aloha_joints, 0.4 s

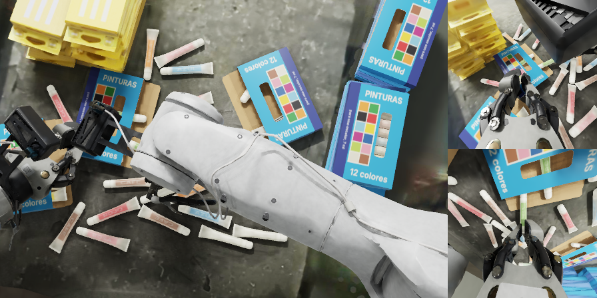R joints -22 -91 1 -67 -30 0 71, 374 114 26, 5 18 -98, 95 -31 0, 4. L joints 44 -24 7 -96 31 5 26, 388 232 41, 70 -58 -42, -64 -77 -1, 0. Camera 234 4 1051, 16 2 -99, 13 -99 0
[0.764, -0.416, 0.118, -1.676, 0.542, 0.093, 0.450, 0.00, -0.386, -1.592, 0.010, -1.167, -0.521, -0.004, 1.243, 0.04]

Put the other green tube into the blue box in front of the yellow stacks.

[0.764, -0.416, 0.118, -1.676, 0.542, 0.093, 0.450, 0.00, -0.405, -1.631, 0.013, -1.099, -0.536, -0.030, 1.139, 0.02]
